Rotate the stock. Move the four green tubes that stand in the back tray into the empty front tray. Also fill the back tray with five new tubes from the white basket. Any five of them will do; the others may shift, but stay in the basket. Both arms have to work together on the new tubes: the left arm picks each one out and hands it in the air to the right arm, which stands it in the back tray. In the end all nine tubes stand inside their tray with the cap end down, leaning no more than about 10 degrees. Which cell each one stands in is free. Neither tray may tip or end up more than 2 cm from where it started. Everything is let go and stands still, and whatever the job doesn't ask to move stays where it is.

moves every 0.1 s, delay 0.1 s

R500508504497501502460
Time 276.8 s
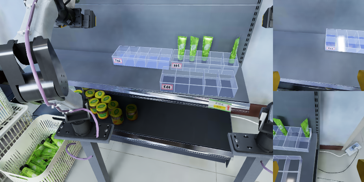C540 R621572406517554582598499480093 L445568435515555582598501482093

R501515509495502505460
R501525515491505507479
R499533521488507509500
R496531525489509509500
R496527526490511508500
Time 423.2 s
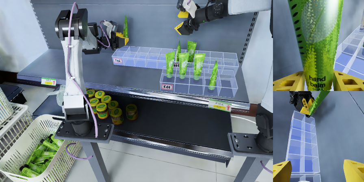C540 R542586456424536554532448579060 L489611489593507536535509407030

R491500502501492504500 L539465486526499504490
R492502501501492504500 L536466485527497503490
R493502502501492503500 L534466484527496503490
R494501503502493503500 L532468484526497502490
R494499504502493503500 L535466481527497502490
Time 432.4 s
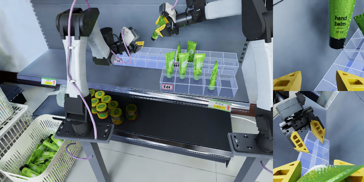C540 R521591460410531532513449585035 L503606471584500555545557432039

R500498501 L466507515494490501500
R500498500 L459510518493488501500
R500498500 L466508515494489501500
R500498500 L465509514493489501500
R500498500 L463511513492488501500
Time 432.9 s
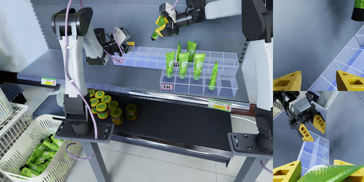C540 R521591460410531532513449585035 L491609477577504563552554433039

R500498500 L455513516492486501500
L462509513494488501500
L462510511494487501500
L460512511493486501500
L452514512492484501500
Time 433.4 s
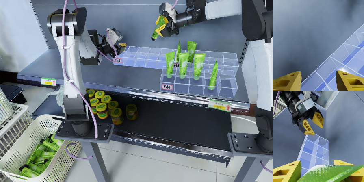C540 R521591460410531532513449585035 L479613481570510571559549435039

L459512510493486501500
R500497500 L458511508493486501500
R500496500 L457511506493486501500
R501495500 L450511506493485501500
R501495500 L459507504494487501500
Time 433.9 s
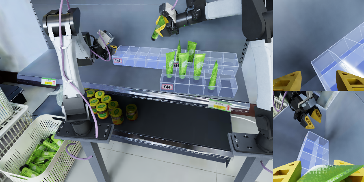C540 R521591460410531532513449585035 L464617484559516579567544440039

R502492500501501501490 L460506502494487501500
R504488499 L459505501495487501500
R505485499502502501490 L450504500495485501500
R505485499 L459501500496487501500
R507487500501503501490 L460500498496487501500
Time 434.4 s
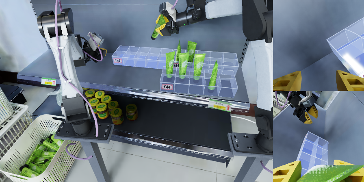C540 R521589460410530533513448584035 L449621485548522585575540447039

R509491501499504500490 L459499496496487502500
R511493503498505500490 L451498494496485502500
R513494504497506500490 L445497492496484502500
R516495504496508500490 L446497490496484501500
R517496504496508500490 L449497489496484501500
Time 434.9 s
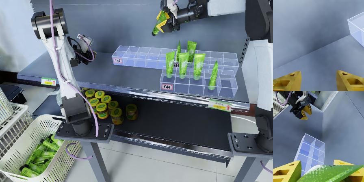C540 R522585460411528535515446583035 L433624483535528589582537456039

R518497504495509500490 L450497486496485501500
R518499504495509500490 L451496485496485501500
R518501505494509499490 L451495484497485501500
R519501505494510499490 L452497482496485501500
R520502505493510499490 L453498480496485501500
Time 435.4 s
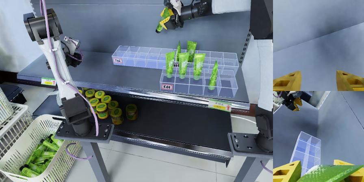C540 R526582461413528540521447582035 L415625479520533592589534469039

R521502504493510500490 L454499479496485501500
R521504504492510500490 L455500477496485500500
R521506503491511499490 L456502475495485500500
R520506504491511499490 L457503475495485500500
R521506503491511499490 L457503473495485500500
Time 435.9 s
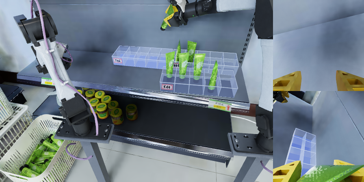C540 R531580462417528547528449581035 L399628471506538592594530482039

R522507503491511500490 L458503472495485500500
R522509502491510500490 L462502473495486500500
R523509502490511500490 L462502472495486499500
R524508502490512500490 L462502470495486499500
R520508501491510500490 L471500476496488500500
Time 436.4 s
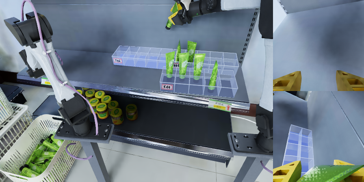C540 R537579463421530553536452580035 L384632462492544590596526495039

R521508501491511500490 L474499479497489500500
R523509502490511500490 L477500481497490500500
R526511502489513500490 L477501480496490499500
R528511502489514500490 L477503479496490499500
R528512501489514500490 L480503482496491499500
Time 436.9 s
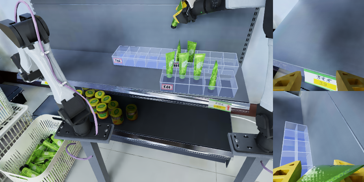C540 R543578464426532560544456578035 L376634455484548586597524505039

R527512500489513500490 L482503484497492499500
R528513500489513500490 L483504484497492499500
R528514500489514501490 L483506484496492498500
R528516499488514501490 L482510483496491497500
R528516499488514501490 L482513482495491497500
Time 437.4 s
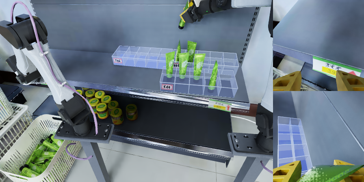C540 R550579465434535566554461575035 L371636450480551584597522510039

R528517499488514500490 L480519479494490495500
R528518498488514500490 L478526476492488493500
R526520498488513500490 L478536472491487491500
R525522498488512501490 L477539471490486490500
R521520498490510501490 L480532476492487491500
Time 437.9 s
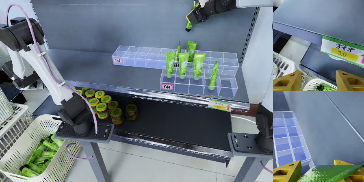C540 R558581465442540571563467570035 L366644443475558578597517518039

R520521497490510501490 L482533476492487490500
R519520497490510500490 L483535476492487490500
R518518497490510500490 L484538475491486489500
R519519497490510501490 L486542472490485488500
R519521496489510501490 L488542471490485487500
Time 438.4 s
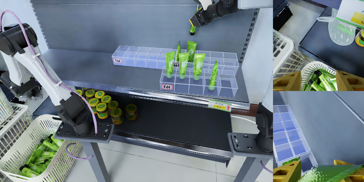C540 R562586465447544573569472567035 L361658434473569568595508529039

R519521495489509501490 L488540472490486488500
R518521495489509501490 L490541471490485488500
R518521494489509501490 L491542470490485488500
R517521494489509501490 L493540471490486488500
R516521494489509501490 L493540468490485488500
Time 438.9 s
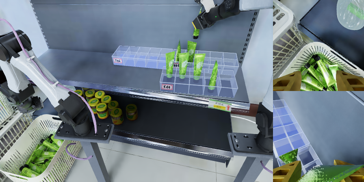C540 R566590465451548573573477564035 L359671427475577558592500540039

R516521493489510501490 L493540466490484488500
R516521493489509501490 L494538466490484489500
R516521493489509501490 L495539463490483489500
R516520493489509501490 L495539461489482489500
R515521492489509501490 L494537462490483489500
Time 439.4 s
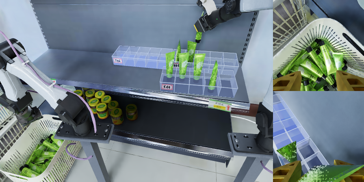C540 R569593464455553572577483561035 L357684417476585546585495553039

R515522491489509501490 L495537460489482489500
R515523491488509501490 L497537458489481489500
R515522491489508501490 L499535458489481489500
R514521491489508501490 L503536455489481488500
R514522491489508501490 L504536453489480488500
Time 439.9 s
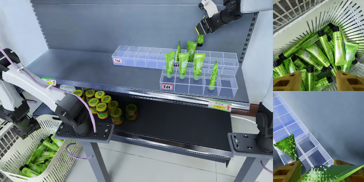C540 R571597463458557571581488557035 L354696405477591534573493568039

R513522491489508501490 L506534455489481489500
R513522491489508501490 L511534455488481488500
R512523490489508501490 L515534455488482487500
R512522490489507500490 L517534456489482487500
R512522491489507500490 L521533456489483487500
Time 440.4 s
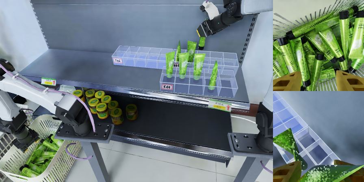C540 R573601461461561569584493554035 L354708390481596520556494582039

R511520492490507500490 L524530460489485487500
R511519492491506500490 L524526465490487488500
R510519492491506500490 L523522470491488489500
R510519492492505500490 L520517475492490490500
R510519492492505500490 L519515477493491491500
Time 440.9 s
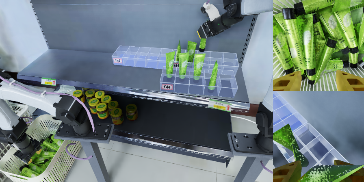C540 R574602461462563568585496552035 L358715381487598512546495589039

R510518493492505499490 L519514480493492491500
R509516493492505499490 L519514480494493492500
R509516493492505499490 L520513481494493491500
R509516493493505500490 L520513481494493491500
R509516494493504500490 L519512482494493492500
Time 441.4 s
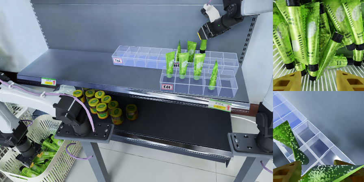C540 R574603460463564567586497551035 L360717378490599509542496591039

R509516493493504500490 L519512482494494492500
R508515494493504500490 L519511484494494492500
R508515494493504500490 L517509486495495493500
R507515494493504499490 L516507487495495493500
R507515494493504499490 L515507488495496493500
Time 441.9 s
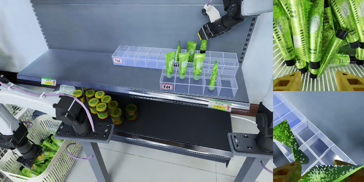C540 R575604460463564567587498550035 L361719376492599507540497592039

R507514494494503499490 L515507488495496493500
R505511496495502500490 L515507488496496494500
R503508497497501500490 L515506490496496494500
R501504499 L512504492497497496500
R499503500 L508502496498499497500
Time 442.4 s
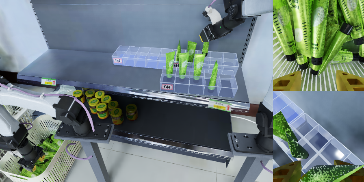C540 R577607458465568565588500547035 L364720374496600504536498593039

R499502501 L503500499
R499502501
hold
hold
hold
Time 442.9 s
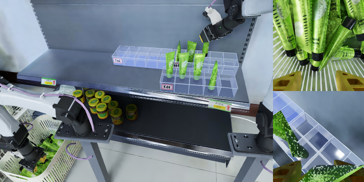C540 R577607458465568564588500547035 L365721373498600502536499593039

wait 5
R499510502 L500506502498502502500
R499518502 L500512502495503504500
R499524503 L500521503491505506500
R499524505 L496526504488506508500
R499519507505500501490 L488528505490505509500
R499515508506500501490 L481526503493503510500
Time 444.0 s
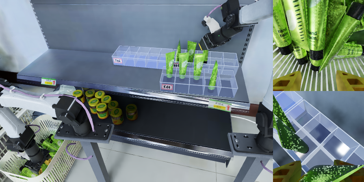C540 R577619456466571561588502547035 L370729373499600493541507591039

R498506509506500501490 L479516500496501509500
R498502509506500501490 L481513500498500508500
R498501509506500501490 L483512500499500507500
R499503507505500501490 L484514500499500506500
R499504506504500501490 L487513501499501505500
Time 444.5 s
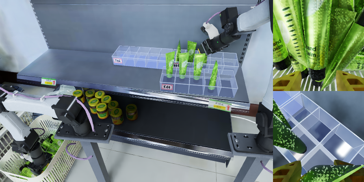C540 R577623457466570563588501547035 L367736373494599490541511590039

R499503506503500501490 L488510500499501505500
R499502506504500501490 L488507500500501505500
R499502506504500501490 L488506500500501505500
R499504504503500501490 L488507500500501504500
R499504505503500501490 L489508500500501504500
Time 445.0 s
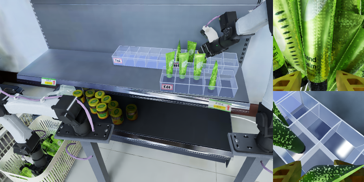C540 R577627457465569564588500547035 L366740372493599489541513590039

R499504503 L491506500500501504500
R499504502 L493504501501501503500
R499504501 L494503501501501503500
R499504500 L494503501501501503500
R499504500 L494503501501501503500
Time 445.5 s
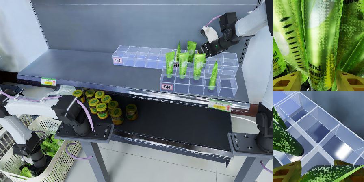C540 R577627458465567565588499547035 L365740372493599489541513590038

R499503500 L494503501501501503500
R499504499 L496503501
R499503499 L497502502
R499503498 L498501502
R499503498 L498501502
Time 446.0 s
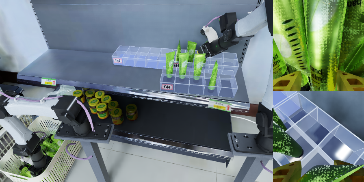C540 R577627459465567566588499547035 L365741372491599489540514590038

R499503498 L499500502
R499503498
R499503498
R499503498
R499503498499500500515 L499500501500500500462
R499503498499500500515 L499500500500500500462
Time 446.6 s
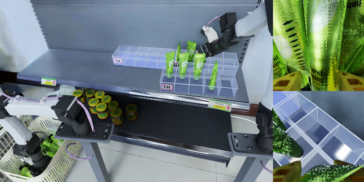C540 R577627459465567566588499547036 L365741372491599489541514590033

R499503498499500500514 L498499500499500500474
R499496501 L499499500499500500474
R499489503 L499499500499500500474
R500489503 L499499499
R500489503 L499495499
R500489503 L499491499
R501481502504500500500 L499484500
R502473500506500500500 L499476500
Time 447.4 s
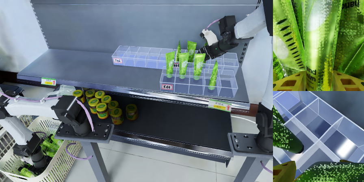C540 R577631457466569564588501547049 L365741372490599490541513590027

R504468496506500500500 L497466501
R506466493506499500500 L492457503
R509473487 L485453505500500504490
R511483483500500500500 L482453506500500504490
R510491482 L485460505500500504490
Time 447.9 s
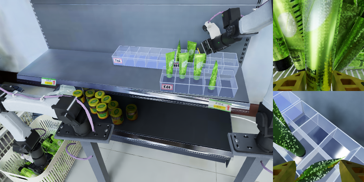C540 R578620456465564568589499546049 L368733372493599489541513590027

R508495483 L491467504
R507496484 L496471503
R507495486 L496473503
R507495487 L493473504
R505495490 L491476504
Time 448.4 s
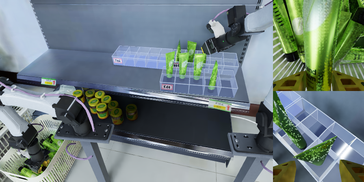C540 R580618452465566567589500546049 L367726372491599490542513590027

R505498490499498498500 L492477503
R505500490498498498500 L495477502
R506501490498498499500 L497476502
R506500491 L496476502
R504498493 L494479503
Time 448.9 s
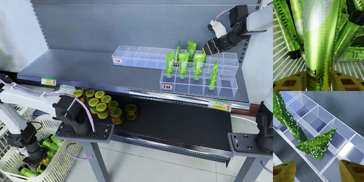C540 R581618450465567565589501546049 L367723373491599490542513590027

R503498494 L494482503
R502498495 L495484502
R502498495 L496484502
R502498495 L495484502
R502498496 L494486502
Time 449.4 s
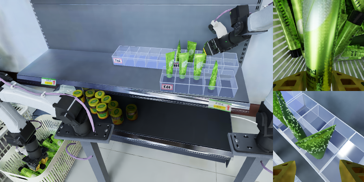C540 R581618449465567565588501547049 L367721373491599490542513590027

R502499498 L494491501
L499496500
L504500499
L504501499
hold
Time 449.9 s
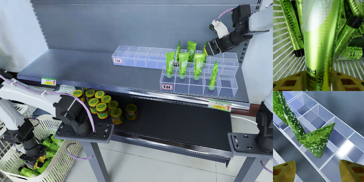C540 R582617448465567565588500547049 L365718373490599489541514590027

hold
hold
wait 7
R498497501500500500511 L491491510502503502490
R497494503501500501511 L483482519504507503490
R497493504501500501506 L481480520505507504490
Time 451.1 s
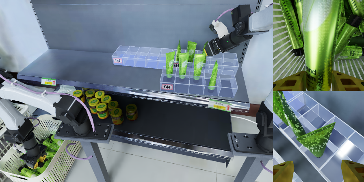C540 R582618448465567565588500548060 L365717375489599489542514590027

R496490506 L485477529507512502490
R495487507502499502500 L493479535509517499490
R495486508503499502500 L501485533508517497490
R493482510504499502500 L505484537509519496490
R493480512504499503500 L508482539508521495490
